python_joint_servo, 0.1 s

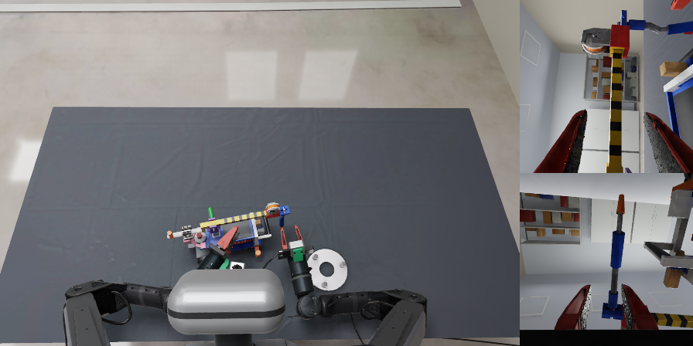R joints -17 138 -45 31 83 -97, 391 -150 149, 99 16 0, -16 99 -6, 36. L joints 9 148 -38 134 68 13, 367 18 225, 82 -57 1, -1 -3 -100, 49. Camera 65 -30 1208, 45 -3 -89, -3 -100 2
right.servo_j([-0.292, 2.401, -0.782, 0.542, 1.452, -1.684])
right.gripper.move(0.036)
left.servo_j([0.152, 2.583, -0.669, 2.344, 1.179, 0.233])
left.gripper.move(0.049)

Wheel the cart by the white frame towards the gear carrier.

left.servo_j([0.154, 2.580, -0.665, 2.345, 1.186, 0.231])
left.gripper.move(0.050)
